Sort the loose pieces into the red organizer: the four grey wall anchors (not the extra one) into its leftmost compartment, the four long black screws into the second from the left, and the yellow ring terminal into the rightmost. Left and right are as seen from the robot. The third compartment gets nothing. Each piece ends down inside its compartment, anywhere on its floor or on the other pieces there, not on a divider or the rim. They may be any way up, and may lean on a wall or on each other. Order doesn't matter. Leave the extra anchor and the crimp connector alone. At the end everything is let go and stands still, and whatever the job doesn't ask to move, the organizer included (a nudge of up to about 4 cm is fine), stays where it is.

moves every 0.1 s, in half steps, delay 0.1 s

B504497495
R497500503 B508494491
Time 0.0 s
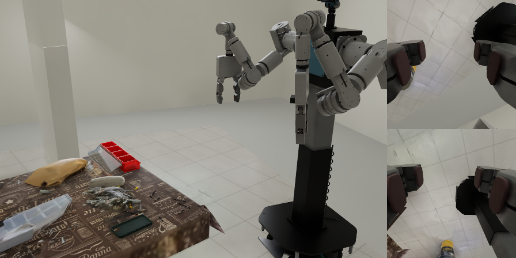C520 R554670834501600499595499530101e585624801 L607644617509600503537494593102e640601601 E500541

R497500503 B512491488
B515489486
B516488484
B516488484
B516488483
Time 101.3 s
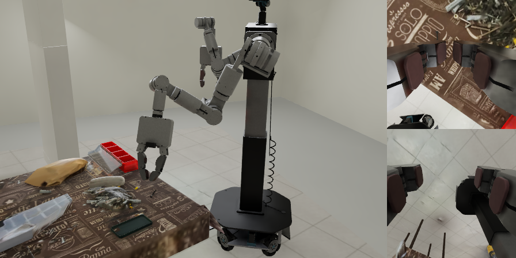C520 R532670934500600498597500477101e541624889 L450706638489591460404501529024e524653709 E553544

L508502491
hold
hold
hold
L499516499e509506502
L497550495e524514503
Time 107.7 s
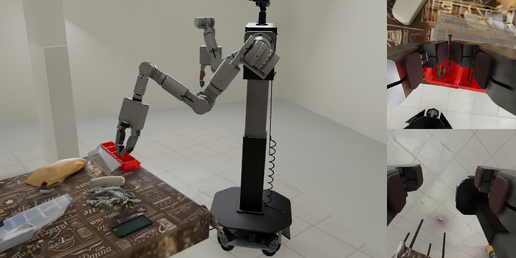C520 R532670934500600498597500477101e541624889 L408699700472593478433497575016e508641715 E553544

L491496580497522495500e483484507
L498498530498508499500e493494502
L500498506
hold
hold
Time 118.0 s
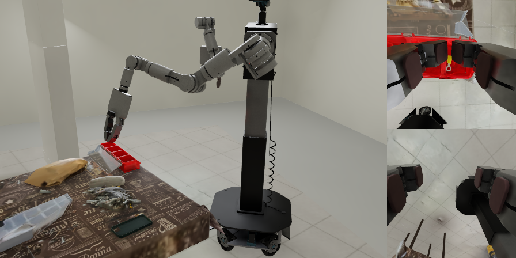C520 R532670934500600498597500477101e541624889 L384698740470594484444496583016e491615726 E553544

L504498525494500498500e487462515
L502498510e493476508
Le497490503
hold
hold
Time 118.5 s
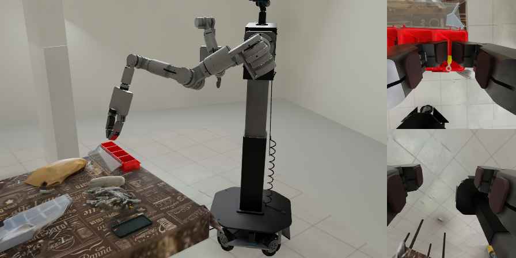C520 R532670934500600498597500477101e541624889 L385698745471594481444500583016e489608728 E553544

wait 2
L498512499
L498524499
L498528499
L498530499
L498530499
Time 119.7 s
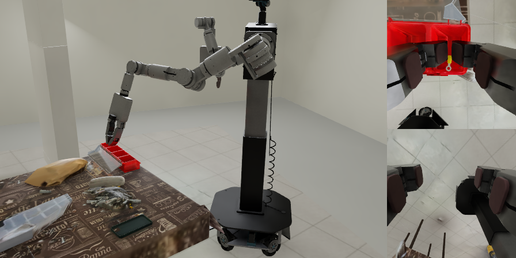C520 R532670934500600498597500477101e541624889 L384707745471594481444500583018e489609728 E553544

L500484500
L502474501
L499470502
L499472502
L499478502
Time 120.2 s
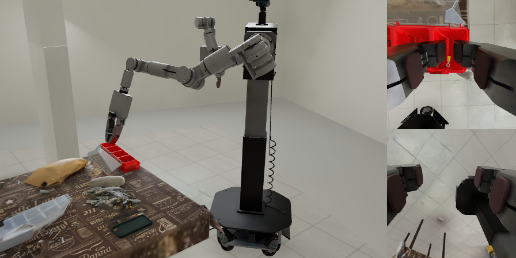C520 R532670934500600498597500477101e541624889 L384702745472594480444501583024e488607729 E553544

L500478500500500500540
L500474500500500500540
L497472500500500500540
L500476500500500500537
L500486500500500500521e496498489
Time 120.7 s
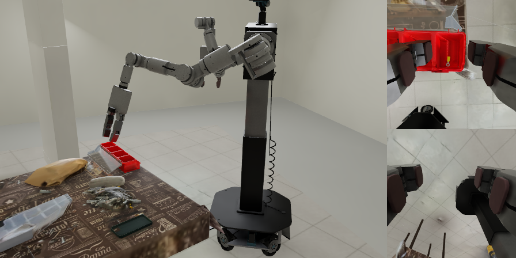C520 R532670934500600498597500477101e541624889 L384695745472594480444501583088e488604729 E553544

Le496500489
hold
hold
hold
L504500501e501512496
L513498506499504502500e505524494
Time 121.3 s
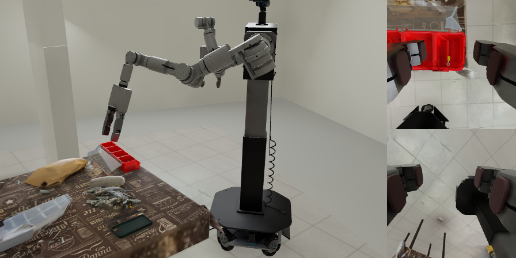C520 R532670934500600498597500477101e541624889 L384694746472594481444500583101e487604728 E553544

L526492512497506500500e511538494
L540490512497506500500e517548496
L552484511499506502500e522560493
L563484504499504502500e528566490
L569480494e531566492
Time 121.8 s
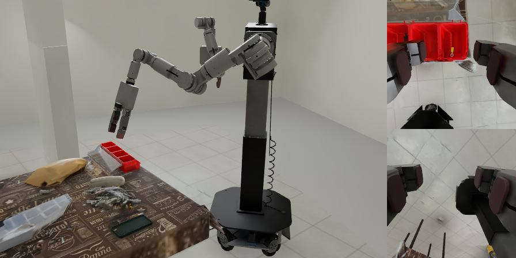C520 R532670934500600498597500477101e541624889 L394690748470593480448502585102e491615726 E553544

L574478482499500502500e535566491
L578480475500498503500e536564489
L576484471503496503500e536558489
L567488469502494501500e532548491
L552492474502494501500e524534494
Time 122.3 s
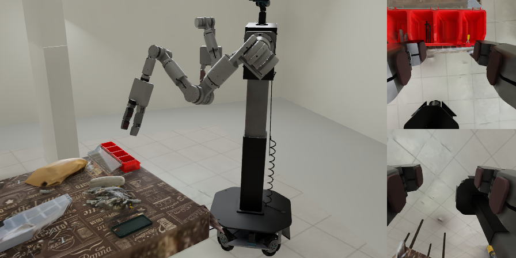C520 R532670934500600498597500477101e541624889 L413684742469593479446501584102e499630723 E553544

L532496485e515520495
L512500495e507508498
hold
hold
hold
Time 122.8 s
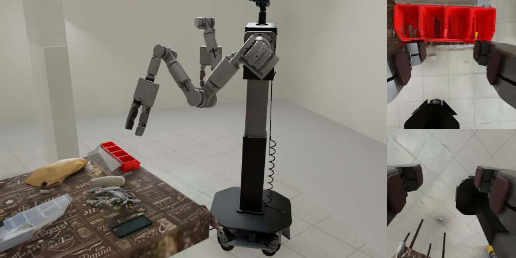C520 R532670934500600498597500477101e541624889 L419683738469593479444500583102e503634722 E553544

hold
hold
hold
hold
hold
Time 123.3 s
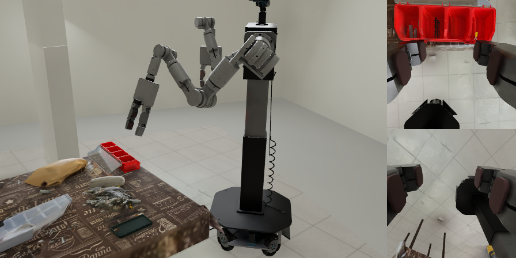C520 R532670934500600498597500477101e541624889 L419683738469593479444500583102e503634722 E553544

hold
hold
hold
hold
hold
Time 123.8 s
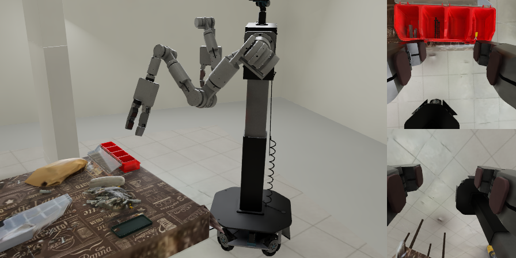C520 R532670934500600498597500477101e541624889 L419683738469593479444500583102e503634722 E553544

done
